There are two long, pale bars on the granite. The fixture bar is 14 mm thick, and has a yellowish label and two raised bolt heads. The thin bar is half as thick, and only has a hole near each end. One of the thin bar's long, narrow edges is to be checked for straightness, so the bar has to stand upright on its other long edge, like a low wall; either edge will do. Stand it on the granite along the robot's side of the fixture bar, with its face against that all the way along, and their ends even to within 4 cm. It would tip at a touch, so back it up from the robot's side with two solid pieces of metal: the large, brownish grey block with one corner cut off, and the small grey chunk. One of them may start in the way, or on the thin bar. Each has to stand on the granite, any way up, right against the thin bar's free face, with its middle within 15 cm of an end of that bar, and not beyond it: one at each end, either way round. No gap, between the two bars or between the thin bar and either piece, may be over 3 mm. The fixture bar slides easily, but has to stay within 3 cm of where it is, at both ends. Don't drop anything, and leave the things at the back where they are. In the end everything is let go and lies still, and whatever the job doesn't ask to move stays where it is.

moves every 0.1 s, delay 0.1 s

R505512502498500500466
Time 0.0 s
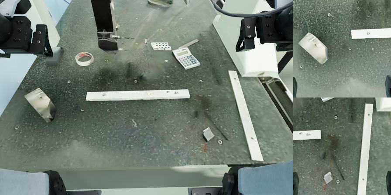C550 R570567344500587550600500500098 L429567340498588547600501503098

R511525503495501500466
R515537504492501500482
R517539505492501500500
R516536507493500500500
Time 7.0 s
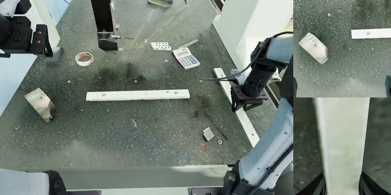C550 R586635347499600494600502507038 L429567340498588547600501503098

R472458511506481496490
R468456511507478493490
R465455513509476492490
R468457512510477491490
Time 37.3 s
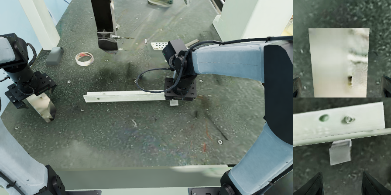C550 R529630355501595530600501492044 L402629353481596518566499575088

L499521502
L500516501
L502513498
L503512495
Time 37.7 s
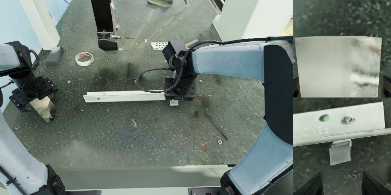C550 R529630355501595530600501492044 L400634354480596520566499575088

L504510494497502499480
L504509494497502499480
L504509493497502499489
L504507493497502499500
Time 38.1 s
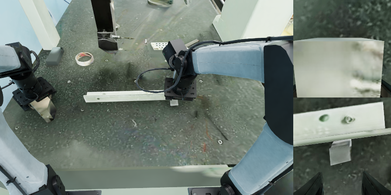C550 R529630355501595530600501492044 L400635354480596520566498575069

L504506494
L503504496
L502503497
L502502498
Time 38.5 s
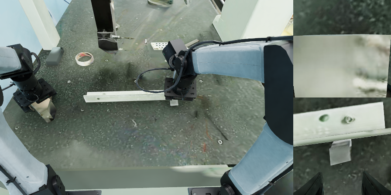C550 R529630355501595530600501492044 L400636353480596519567499574069

L502502498
L502501499
hold
L501500499500500500460
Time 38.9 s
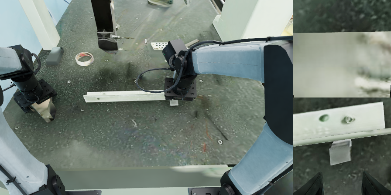C550 R529630355501595530600501492044 L401637353481596518568500574069

L500500499500499500460
L500500499500499500460
L500500499500499500460
L500500499500500500460
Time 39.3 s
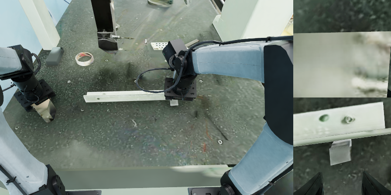C550 R529630355501595530600501492044 L401637353481596518568499574057

L500488498
L501476497499500500490
L512468493500506500490
L522461490501513500490
L531462486503519501490
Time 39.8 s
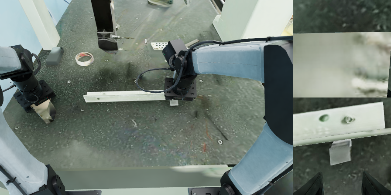C550 R529630355501595530600501492044 L402636350483597514569501573057

L539465489506524502490
L528468501510519503490
L526470506512519503490
L526472507513520503490
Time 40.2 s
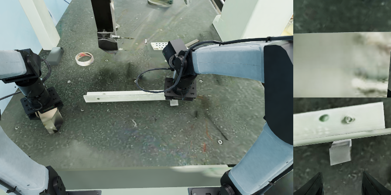C550 R529630355501595530600501492044 L415634340489599510581503558057

L520472510513517503490
L526473511514518502490
L529475512514518502490
L529476513514517502490
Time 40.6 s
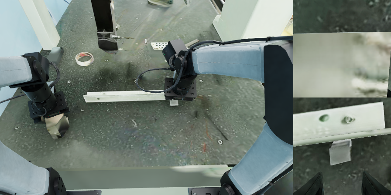C550 R529630355501595530600501492044 L423634336491599512590503543057

L534477517513516501490
L536479522514514501490
L541480523514513500490
L543481524514512500490
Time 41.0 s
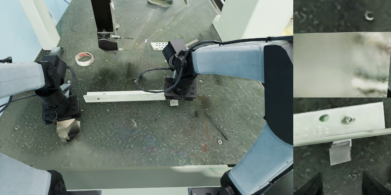C550 R529630355501595530600501492044 L435634334494599514597502526057

L542481525514510499490
L539480528515508499490
L529481527514505499490
L523483529513503499490
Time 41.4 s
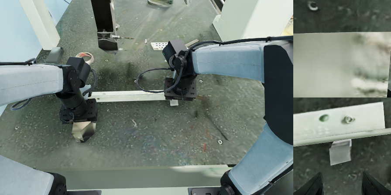C550 R529630355501595530600501492044 L449635334497599515599501511057

L519485531513502499490
L519486533513502499490
L519484534514502498490
L518483533513502498490
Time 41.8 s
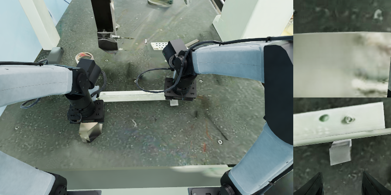C550 R529630355501595530600501492044 L454636335497599516600502507057

L514484533511501498490
L510486532511500498490
L508487532510499497490
L507488531510500498490
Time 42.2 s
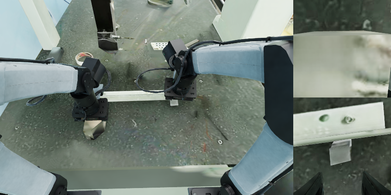C550 R529630355501595530600501492044 L456637338497598518600502505057

L506489530509500498490
L506489527509500498490
L505488525509499498490
L505488523509500498490
